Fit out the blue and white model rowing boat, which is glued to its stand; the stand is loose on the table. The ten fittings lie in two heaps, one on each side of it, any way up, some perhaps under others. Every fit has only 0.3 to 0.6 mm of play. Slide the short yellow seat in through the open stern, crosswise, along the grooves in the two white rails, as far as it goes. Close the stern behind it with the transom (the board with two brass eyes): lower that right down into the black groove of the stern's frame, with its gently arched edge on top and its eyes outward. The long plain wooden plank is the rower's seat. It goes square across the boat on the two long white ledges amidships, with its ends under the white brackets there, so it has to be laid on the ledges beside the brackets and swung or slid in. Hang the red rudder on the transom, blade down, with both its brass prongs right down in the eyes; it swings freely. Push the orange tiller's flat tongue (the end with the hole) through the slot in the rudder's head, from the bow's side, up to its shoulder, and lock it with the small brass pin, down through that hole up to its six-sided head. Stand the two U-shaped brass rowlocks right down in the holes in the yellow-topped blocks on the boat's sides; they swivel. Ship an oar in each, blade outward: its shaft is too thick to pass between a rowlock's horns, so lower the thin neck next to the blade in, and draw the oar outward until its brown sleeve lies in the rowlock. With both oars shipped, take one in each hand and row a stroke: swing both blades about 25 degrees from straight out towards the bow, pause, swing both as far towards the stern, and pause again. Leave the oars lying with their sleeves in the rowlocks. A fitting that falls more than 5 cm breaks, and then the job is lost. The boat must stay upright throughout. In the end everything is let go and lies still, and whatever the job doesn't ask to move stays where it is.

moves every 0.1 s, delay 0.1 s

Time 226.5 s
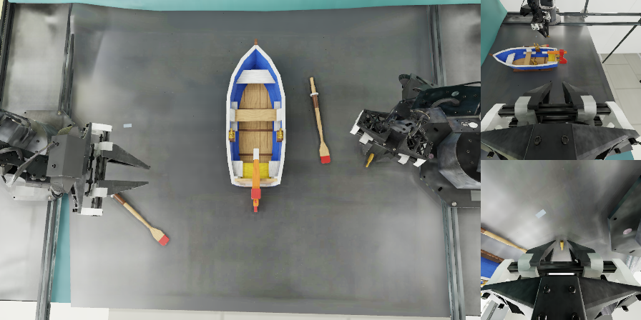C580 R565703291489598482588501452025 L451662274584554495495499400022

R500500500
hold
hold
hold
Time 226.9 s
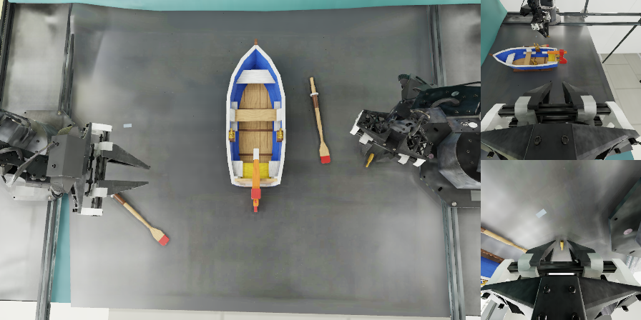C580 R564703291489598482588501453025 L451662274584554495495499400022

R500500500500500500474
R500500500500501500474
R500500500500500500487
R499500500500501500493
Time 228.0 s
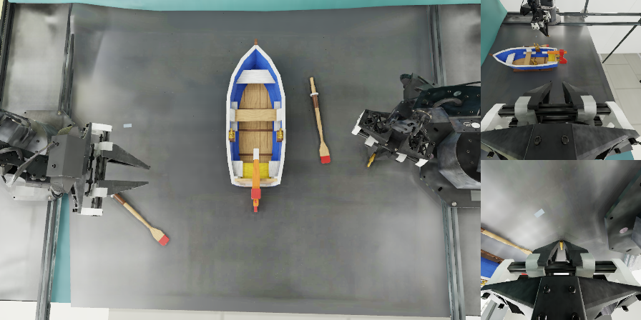C580 R566701291491598481588499452007 L451662274584554495495499400022

R495476501
R494482502
R495489502
R495494502
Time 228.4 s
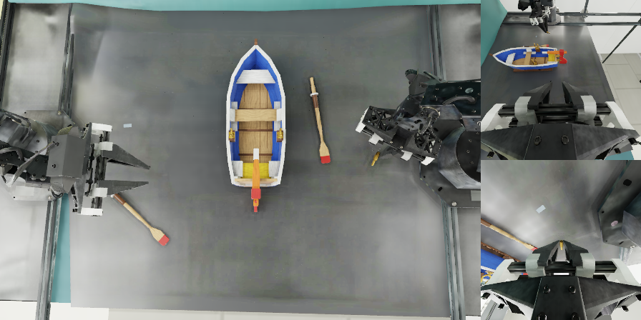C580 R566696291491598481588499452007 L451662274584554495495499400022

R495495502
R495496502
R495496502
R496497501
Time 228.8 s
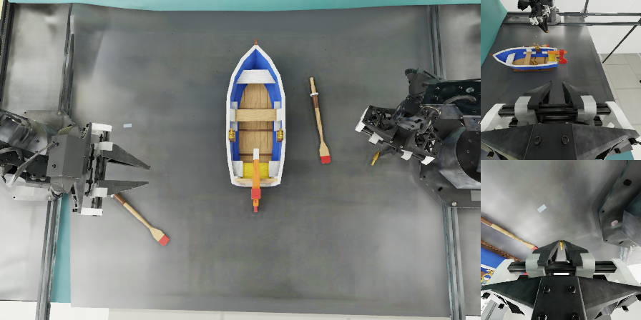C580 R565696291490598481588500453007 L451662274584554495495499400022

R497498501
R498498501
hold
hold
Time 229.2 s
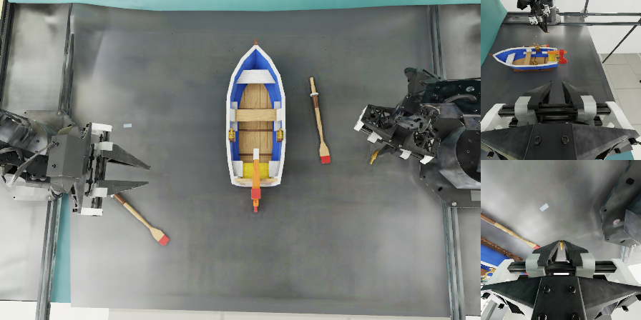C580 R564695291490598482588501453007 L451662274584554495495499400022

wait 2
R497490499501498503493
R495481497501496507493
R489480495502492512493
R486485492504488515493
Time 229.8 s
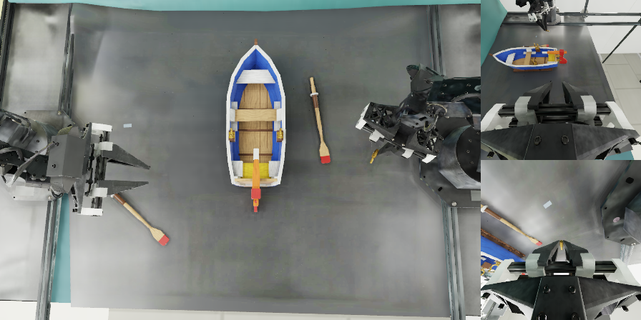C580 R563691291485597483589506454007 L451662274584554495495499400022

R484490491505487517493
R484492490505486517493
R485495489505486516493
R486496489506486516493
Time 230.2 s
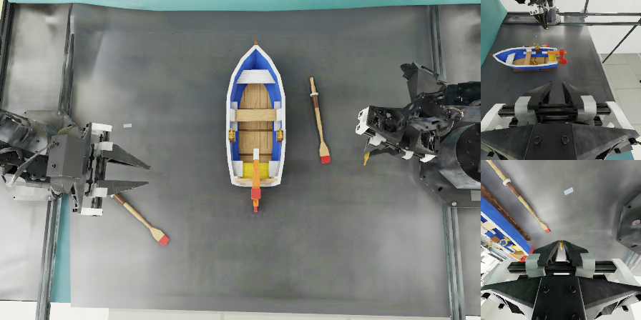C580 R557686289467593485591527469007 L451662274584554495495499400022

R485496488506486516493
R484495489507486515493
R484495489508486515493
R483495488509486515493
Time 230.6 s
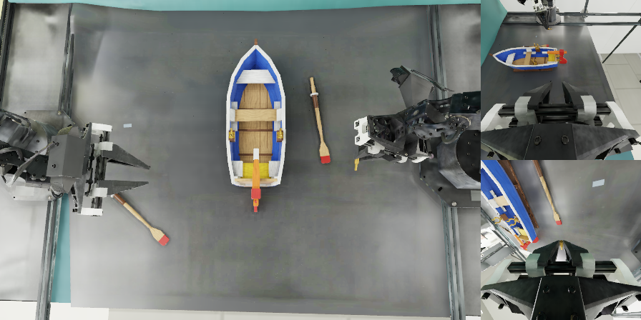C580 R550683286451586486587547488007 L451662274584554495495499400022

R483496488510486514493
R483496488511486513493
R482496489512487513493
R482496489512487513493
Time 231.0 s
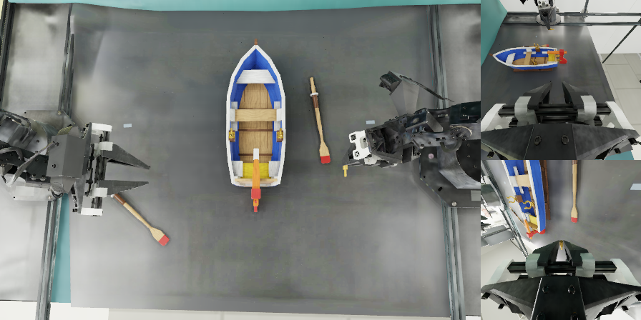C580 R543680283438578487577563509007 L451662274584554495495499400022

R482496489513487512493
R482497489514488512493
R480496489515489512493
R479495489516490512493
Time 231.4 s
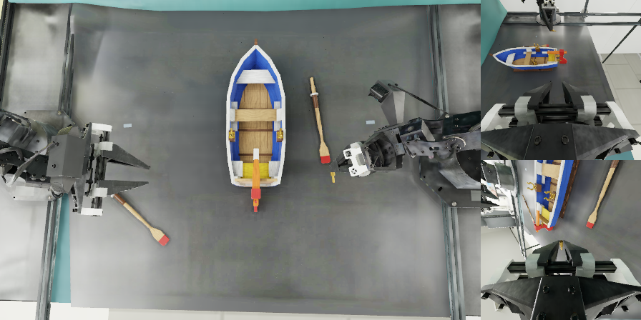C580 R536678280429569488564571531007 L451662274584554495495499400022

R478493489517490512493
R477491489518490512493
R476489489519491512493
R476489489519492511493
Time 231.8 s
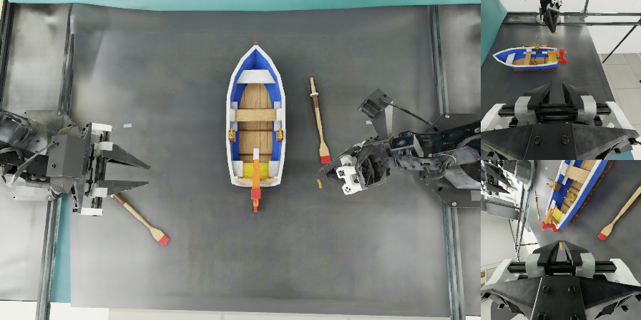C580 R529676277422562493550569552007 L451662274584554495495499400022

R476489489519494511493
R477490489520494511493
R477490489521495510493
R477489489521496510493
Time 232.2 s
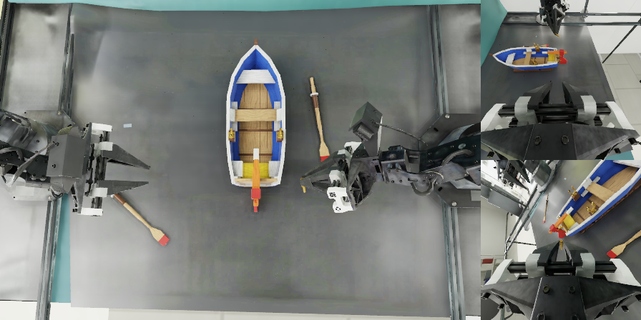C580 R521673273415553499537560571007 L451662274584554495495499400022

R477489489521498509493
R478489489521498509493
R478489489522499508493
R479490490522500508493
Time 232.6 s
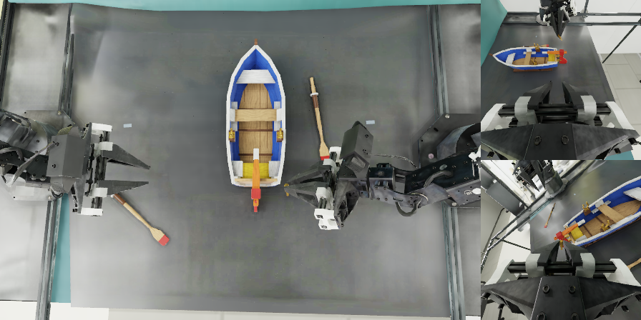C580 R513671270411544508529542586007 L451662274584554495495499400022

R479490489522501507493
R480490489522502507493
R481491490520504506493
R483492491518504506493
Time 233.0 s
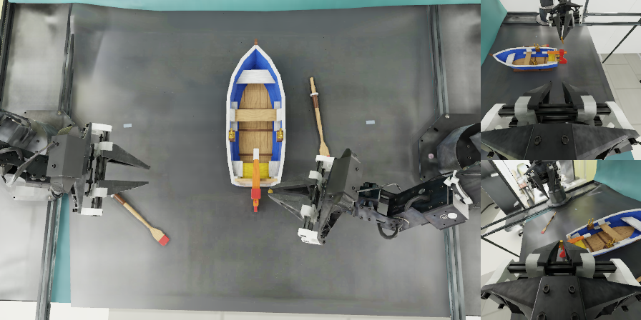C580 R505669267408534520528520594007 L451662274584554495495499400022

R487493493514503505493
R492497494510502504493
R495500495506502503493
R497502496505501502493
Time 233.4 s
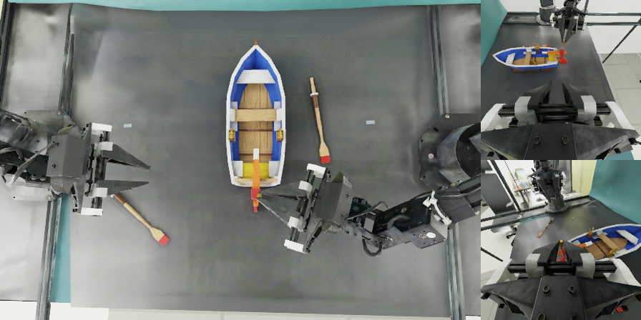C580 R501669266408527528531506595007 L451662274584554495495499400022

R497501495505500502493
R497502496505500502493
R497501496504500502493
R499498496503500502493
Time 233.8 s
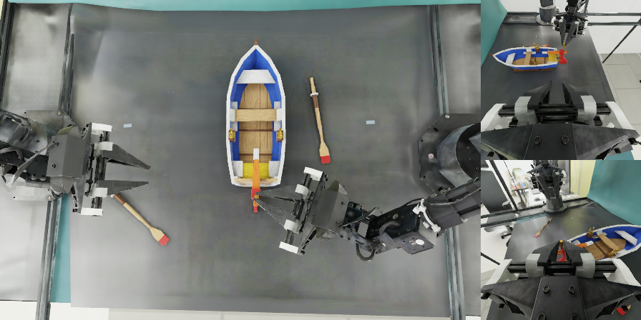C580 R499672266408525531532502595007 L451662274584554495495499400022

R500495495502499502493
R501495496
R500495496
R500494497
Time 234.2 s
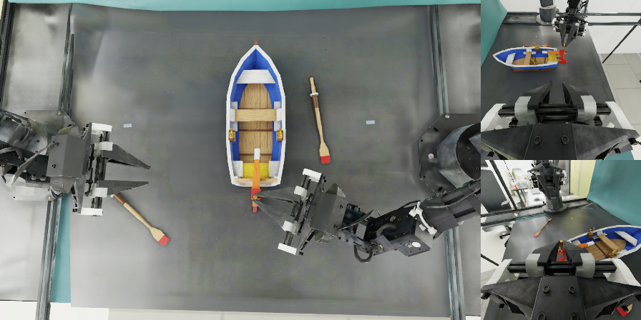C580 R499672265408524532533501595007 L451662274584554495495499400022

R500495497
R500496498
R500497499
R500497499
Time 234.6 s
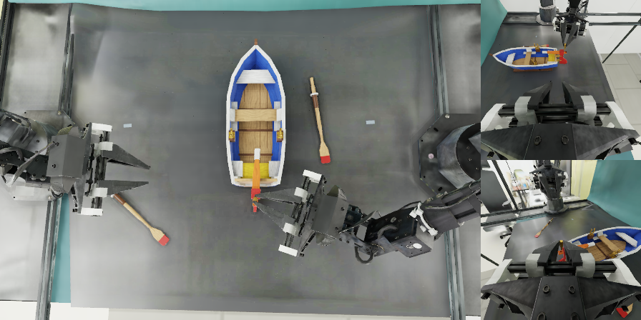C580 R499671265408523531532500595007 L451662274584554495495499400022

R500498500
R500498500
R500498500
hold
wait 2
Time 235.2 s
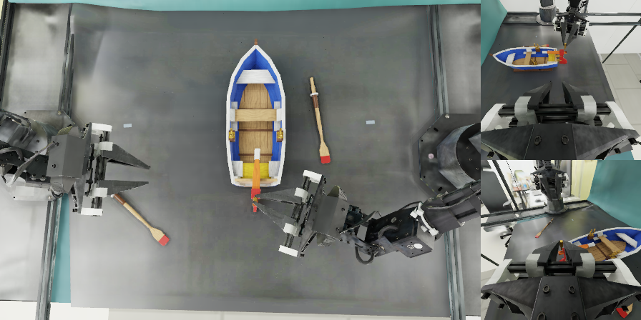C580 R499671264408523531532500595007 L451662274584554495495499400022

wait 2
R500503499
R500505499
R500507498
R499510498
R499510499
R500508500
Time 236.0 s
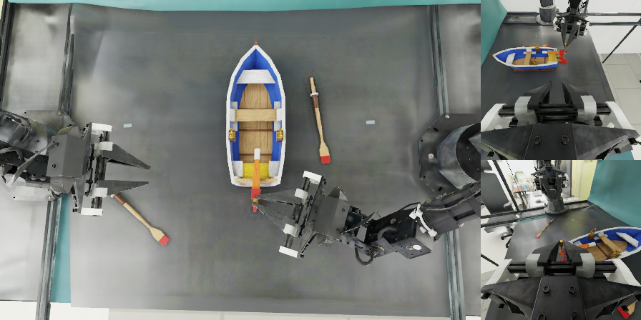C580 R499672264407522531532501595007 L451662274584554495495499400022

R500506500
R500506500
R500506500
R500506500
R500505500
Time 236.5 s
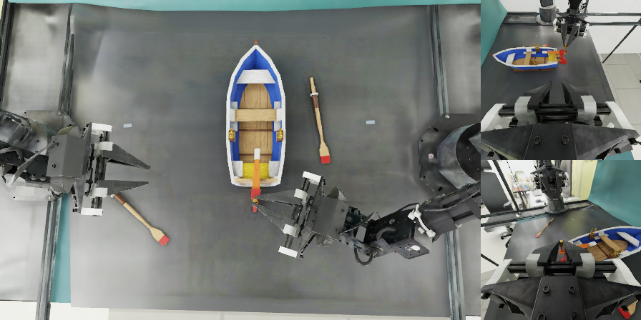C580 R499672264407522531532501595007 L451662274584554495495499400022

R500503500
hold
hold
hold
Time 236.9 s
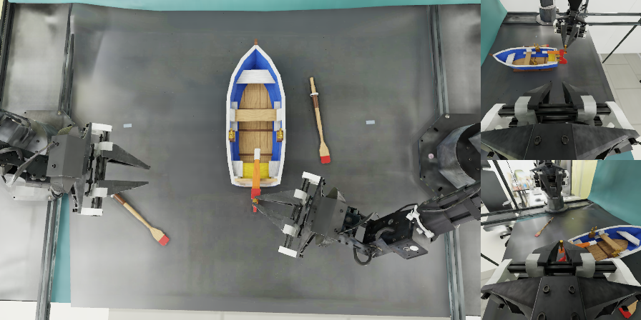C580 R499673264408523531532500595007 L451662274584554495495499400022

R500501500
hold
R500501500
hold
R500501500
hold
R500501500
R500502500
R500502500
R500503500
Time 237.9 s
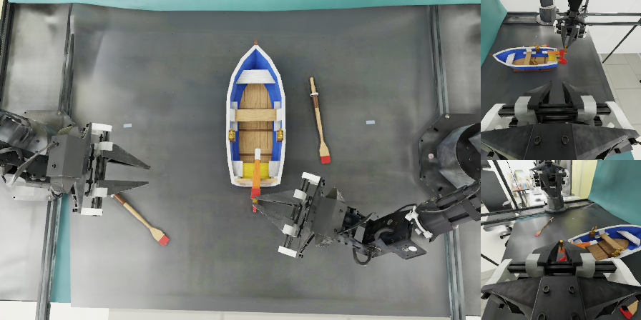C580 R499674264408523531532500595007 L451662274584554495495499400022

R500504500
R500505500
R500504500
R500503500
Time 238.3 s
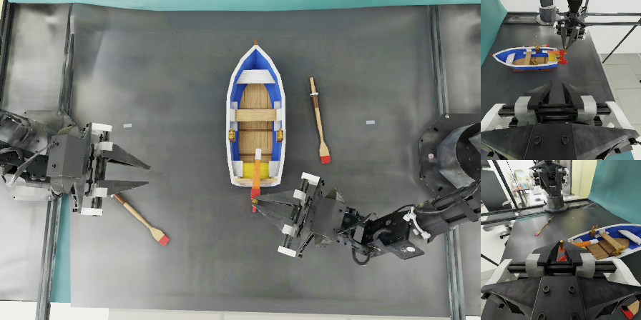C580 R499675264408523531532500595007 L451662274584554495495499400022

R500503500
R500502500
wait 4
R501501500500500500514
R501501500500500500511
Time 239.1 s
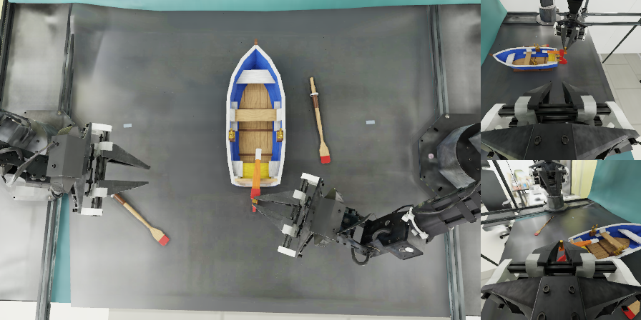C580 R499676264408523531532500595008 L451662274584554495495499400022

R501501500500500500508
hold
hold
hold
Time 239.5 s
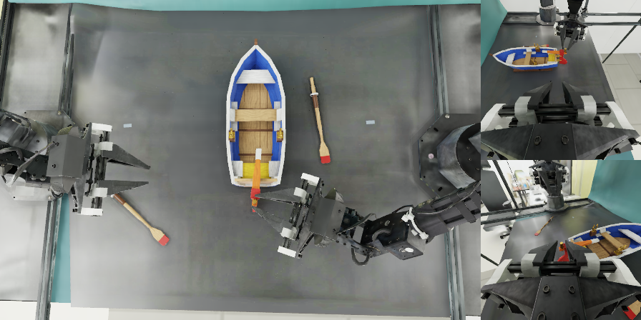C580 R499676264408522531532501595018 L451662274584554495495499400022

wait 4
L499504496494495503513
L499507493488491506513
R502499500 L500507489485488508507
R504497499 L500506488484488508500
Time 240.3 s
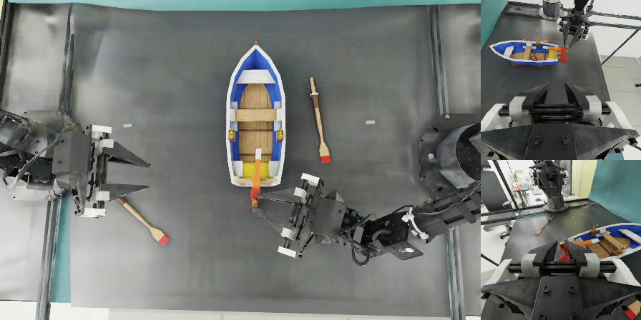C580 R499676264408522531532501595018 L450664273581558497503491400034

R508491498 L500506488484487508500
R512486497 L500505488484486508500
R516483498496498500500 L500505488485486508500
R518483499492496499500 L500506487485486508500
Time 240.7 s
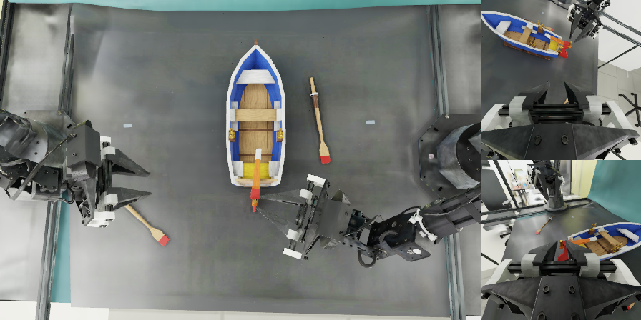C580 R502674263408523530531501595018 L450666270575566499522473406034

R516490504486495497500 L500505487485485507500
R514496507481494496500 L500506487486485508500
R512501511480495495517 L500505488487485508500
R511502513480496494517 L500506488488484508500
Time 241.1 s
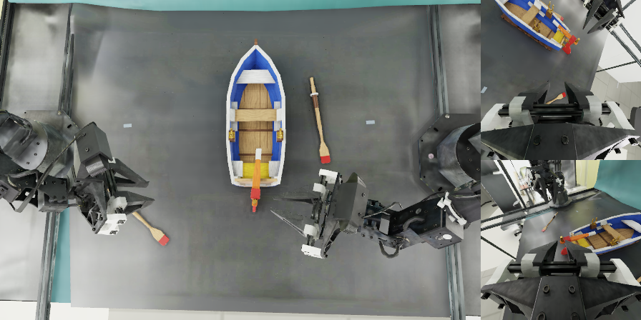C580 R508672263407531520526517595021 L450669266568573501542461418034

R511504513480497493510 L500505489488483507500
R511504512480497492500 L499505488488483507500
R511504513481499492500 L499505488488483507500
R511504513481499491500 L499505488489483507500
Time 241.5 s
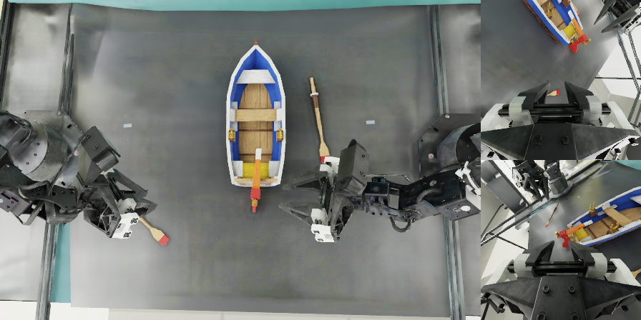C580 R512673267410542507526539588034 L450672263560580504563456436034

R512506513481500490500 L499505489489483508500
R513507514482501489500 L499505489489483507500
R513507514484503488500 L499505489490482507500
R512507513484503487500 L500505489490481507500
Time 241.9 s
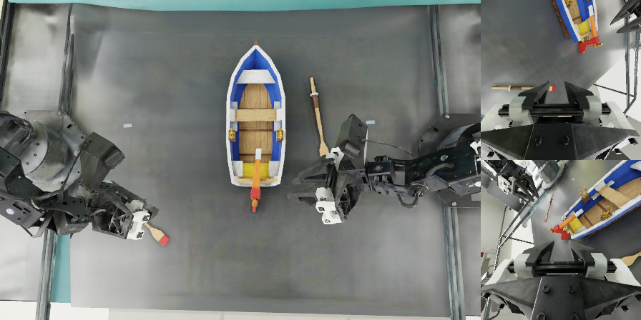C580 R517675271415553497533556576034 L449675260551586506579456458034

R513508513485504486500 L499505489491481507500
R513508515486505485500 L499505489491481507500
R512507515487506485500 L499505490491481507500
R511505514488507485500 L499505490491481507500
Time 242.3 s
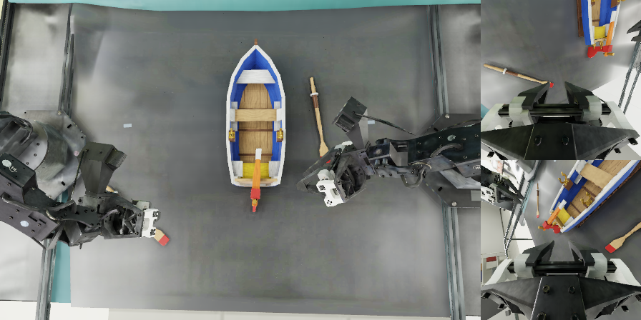C580 R522679275426567491548562561034 L449678257541591508590460483034

R509503514489508484500 L499504490492481507500
R508502514491508484500 L500504491492480507500
R508503515494508483500 L500505492493479508500
R508503515495509482500 L500505492493479508500
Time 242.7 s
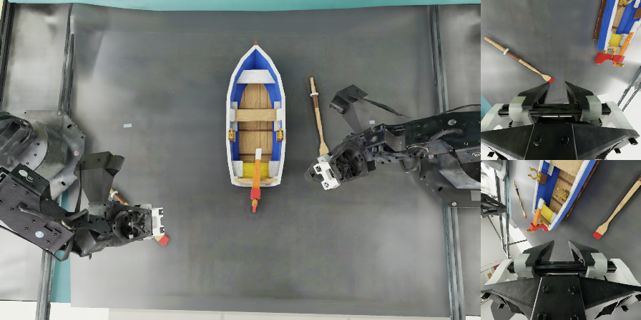C580 R528682279440579488567558546034 L448680254531595509594468508034

R509504515496509481500 L500505492493479508500
R509505515498509481500 L500504492493479507500
R508505514499509481500 L500504493494479507500
R508505514501509481500 L500505493494478508500
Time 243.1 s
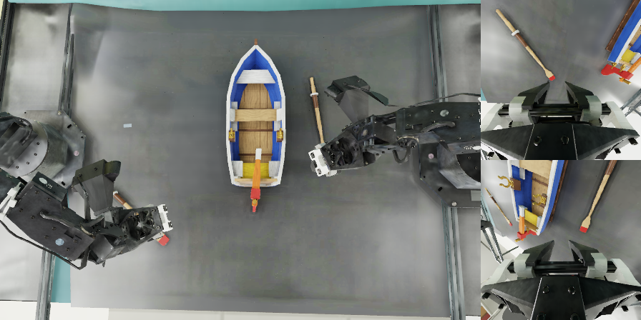C580 R532684283458590489584542534034 L448683251520598508592479534034

R508505514502510481500 L500505492494478508500
R508506515504510481500 L500506492494478508500
R508507515505509481500 L499506491494479508500
R508506513506508482500 L499506492495480508500
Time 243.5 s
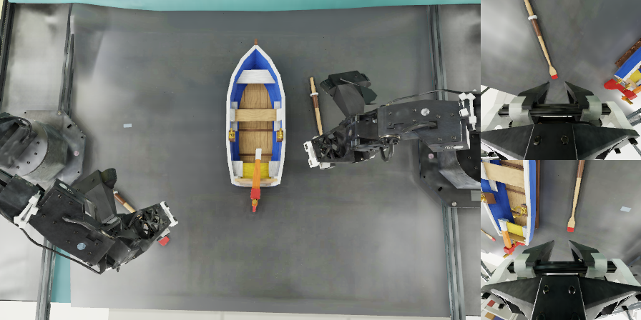C580 R537687287480598496595521523034 L448687248508599506581490557034

R504503509504505488500 L500502495497486505500
R501504506503503493500 L500503497498491503500
R499506503502502495500 L500504498498494502500
R498506503502502496500 L501505498498494502500
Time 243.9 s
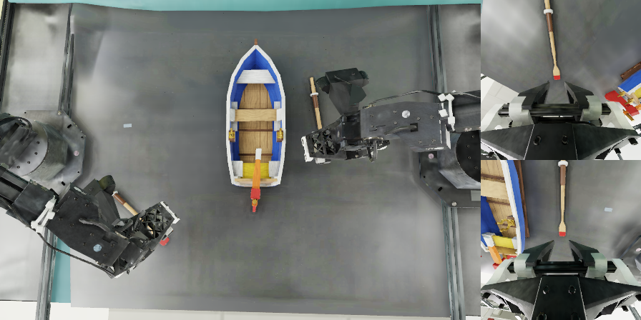C580 R539689290494600502598506517034 L447690247501600505572496569034

R498506503502501497500 L501505498498495501500
R498506502502501498500 L501504499498495501500
R498506502501501497500 L500504499498495501500
R499505501 L500503500499496501500
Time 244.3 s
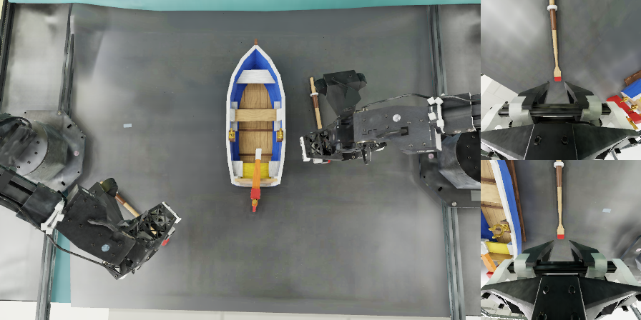C580 R540692291498600504599502515034 L447692246498600504569498572034

R498501502 L500501500499497500500
R497499501
R497499501 L499497500
R497498501 L498497500
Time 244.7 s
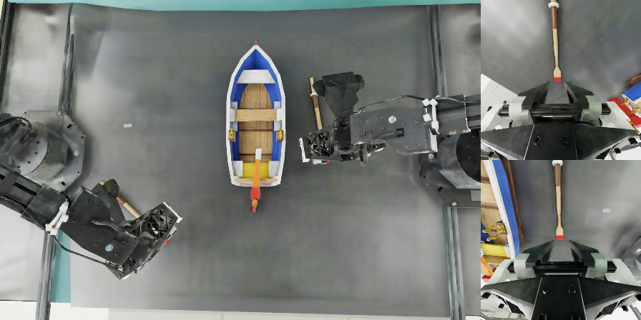C580 R540693291499600504599500515034 L448694246498600504568499573034

R497498501 L498497500
R496497501 L499497501
R497498501 L499497501
L499497501
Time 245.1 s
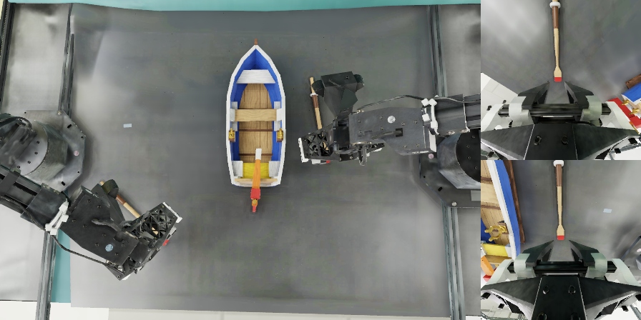C580 R539693291499600504599500515034 L448693246498600503567499574034

L499498501
hold
hold
hold
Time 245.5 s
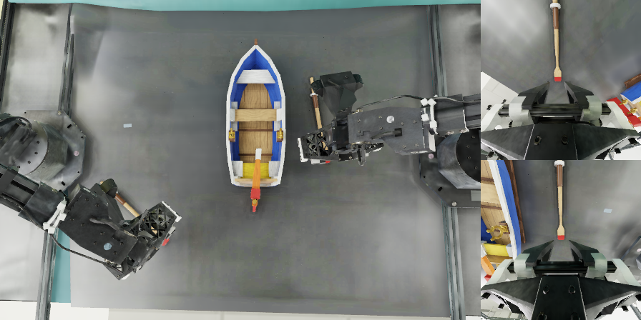C580 R539693291499600504599500515034 L448693246498600503567499574034

R500503501 L501503499
R500506500 L501506499
R500508500 L501508499
R501509500 L500511499
R502510500 L500512500501499501500
R503510500 L500512500
